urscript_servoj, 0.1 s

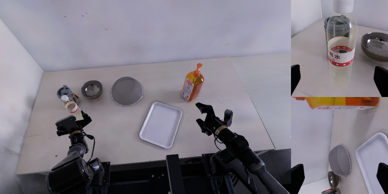R joints 30 24 -11 2 15 88, 200 -219 203, 85 33 -41, -38 -15 -91, 99. L joints 26 67 -3 -1 -40 1, 256 409 153, 86 38 -34, 40 -91 0, 99. Camera -147 48 937, 53 -2 -85, -8 -100 -3
servoj([0.5267, 0.4184, -0.1971, 0.0378, 0.2691, 1.5440]) # right
rq_move(2) # right
servoj([0.4517, 1.1773, -0.0539, -0.0237, -0.6950, 0.0157]) # left
rq_move(1) # left

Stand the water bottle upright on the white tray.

rq_move(0) # right
servoj([0.4410, 1.4532, -0.1427, -0.0145, -0.9056, 0.0050]) # left
rq_move(0) # left
